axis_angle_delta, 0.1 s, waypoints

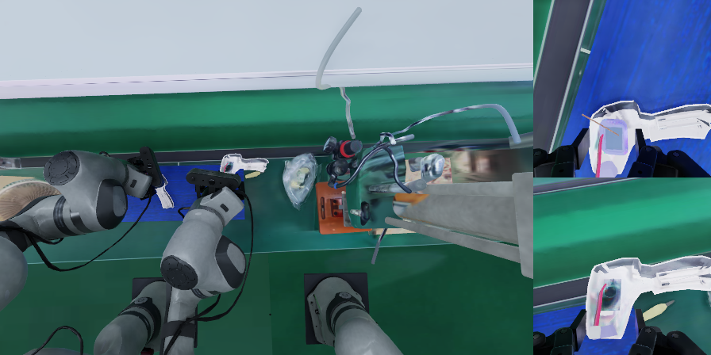R 427 47 135, 56 -11 -82, -19 -98 1, 53. L 425 330 38, -1 0 -100, -94 -34 1, 51. Camera 370 -65 797, 8 -1 -100, -2 -100 1

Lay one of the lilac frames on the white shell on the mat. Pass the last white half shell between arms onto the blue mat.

right position: -10.7 3.4 -1.3; rotation: 0.05 0.25 0.97 11.9; gripper: 1.2
left position: -1.1 -6.5 5.1; rotation: -0.33 0.10 0.94 0.3; gripper: 5.1
